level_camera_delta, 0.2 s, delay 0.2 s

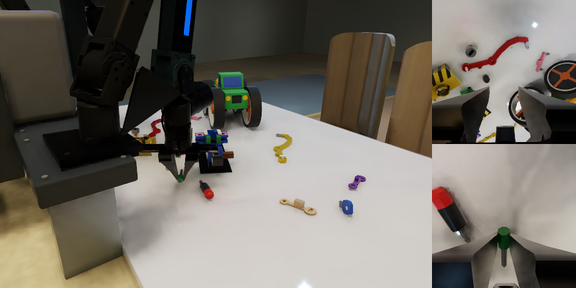R -83 343 652, -2 98 18, -100 -2 -3, 12. L -305 158 1046, 33 91 26, 32 -37 87, 37. Camera 383, 0 37 93, 100 0 0

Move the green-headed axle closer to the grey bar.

R495506517499465499488 L500500500500500500501
